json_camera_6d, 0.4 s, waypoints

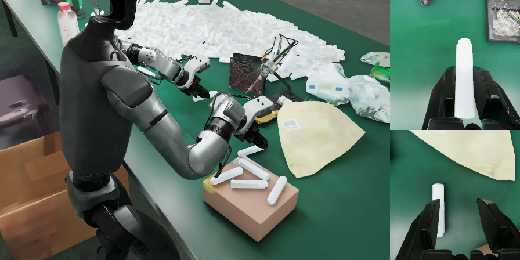R 167 29 990, 60 46 66, 40 54 -74, 41. L 32 -109 1172, 64 36 68, 51 47 -72, 17. Camera 693, 0 -79 -61
{"right": {"position": [0.167, 0.029, 0.990], "rotation": [0.694, -0.707, -0.138, 0.403, 0.540, -0.739], "gripper": 0.041}, "left": {"position": [0.032, -0.109, 1.172], "rotation": [0.580, -0.807, -0.112, 0.507, 0.466, -0.725], "gripper": 0.017}}

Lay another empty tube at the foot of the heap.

{"right": {"position": [0.171, 0.024, 1.030], "rotation": [0.740, -0.670, -0.052, 0.440, 0.542, -0.716], "gripper": 0.042}, "left": {"position": [-0.013, -0.209, 1.306], "rotation": [0.326, -0.944, 0.044, 0.853, 0.274, -0.443], "gripper": 0.004}}
